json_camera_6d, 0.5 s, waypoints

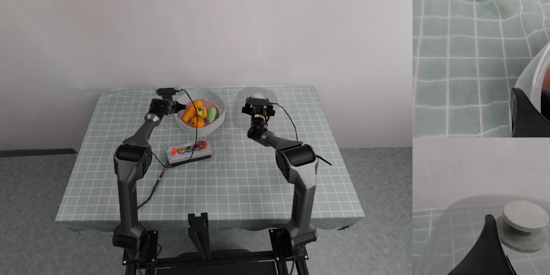R 239 -168 985, 18 -75 64, 98 14 -11, 67. L -151 -146 1036, 11 -14 98, 99 0 -11, 10. Camera 884, -2 -54 -84
{"right": {"position": [0.239, -0.168, 0.985], "rotation": [0.001, -0.651, -0.759, 0.984, 0.135, -0.114], "gripper": 0.067}, "left": {"position": [-0.151, -0.146, 1.036], "rotation": [-0.012, -0.991, -0.135, 0.994, 0.003, -0.111], "gripper": 0.010}}

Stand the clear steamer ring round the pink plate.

{"right": {"position": [0.243, -0.184, 1.000], "rotation": [-0.005, -0.657, -0.754, 0.984, 0.130, -0.120], "gripper": 0.068}, "left": {"position": [-0.151, -0.133, 1.059], "rotation": [0.000, -0.992, -0.130, 0.995, 0.013, -0.100], "gripper": 0.000}}
